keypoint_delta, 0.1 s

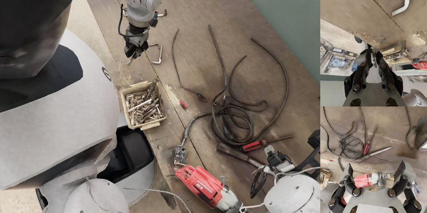R 334 555 30, 44 82 36, 65 -1 -76, 120. L -94 669 441, -20 96 -22, 87 7 -49, 9. Camera 775, 0 94 33, 100 0 0

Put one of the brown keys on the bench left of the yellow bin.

L498500526481499508498498499
